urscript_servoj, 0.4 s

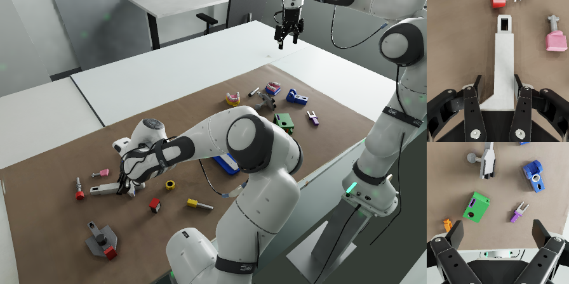R joints 2 1 -3 -87 -2 83 2, 538 -416 350, -11 -3 -99, -3 -100 3, 87. L joints 85 -45 -98 -141 -31 152 -54, 523 458 25, 20 47 -86, 91 -42 -1, 50. Camera -175 522 868, 57 -42 -70, -59 -81 0
servoj([0.0333, 0.0259, -0.0557, -1.5247, -0.0301, 1.4565, 0.0329]) # right
rq_move(1) # right
servoj([1.4789, -0.7793, -1.7038, -2.4564, -0.5367, 2.6604, -0.9372]) # left
rq_move(110) # left

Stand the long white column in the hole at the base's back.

servoj([1.5300, -0.7591, -1.7421, -2.4342, -0.5391, 2.6864, -0.9142]) # left
rq_move(108) # left
